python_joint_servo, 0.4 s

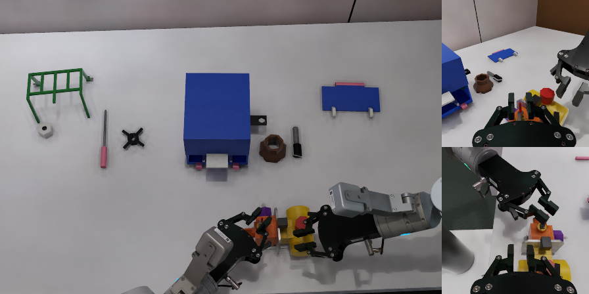R joints 64 66 -82 -89 51 0 63, 396 -184 105, 2 85 -53, 100 -4 -3, 17. L joints -40 33 82 -106 -48 0 26, 436 -119 109, 68 -73 -9, -73 -68 0, 15. Camera 114 -25 1039, 45 -4 -89, -9 -100 0
right.servo_j([1.117, 1.153, -1.426, -1.560, 0.887, -0.007, 1.105])
right.gripper.move(0.017)
left.servo_j([-0.690, 0.580, 1.430, -1.851, -0.839, -0.002, 0.462])
left.gripper.move(0.015)

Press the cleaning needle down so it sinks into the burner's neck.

right.servo_j([1.119, 1.153, -1.426, -1.561, 0.887, -0.007, 1.104])
left.servo_j([-0.693, 0.586, 1.429, -1.850, -0.843, -0.005, 0.448])
left.gripper.move(0.000)
